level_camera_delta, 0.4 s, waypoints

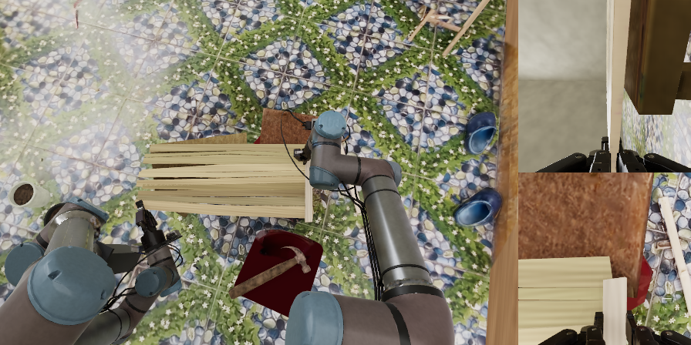R 183 919 300, 0 100 0, 100 0 -5, 25. L -422 939 145, -43 0 90, 0 100 0, 7. Camera 959, 0 96 27, 100 0 0

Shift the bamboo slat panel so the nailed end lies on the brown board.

R490500535500491500475 L504498490500491500493
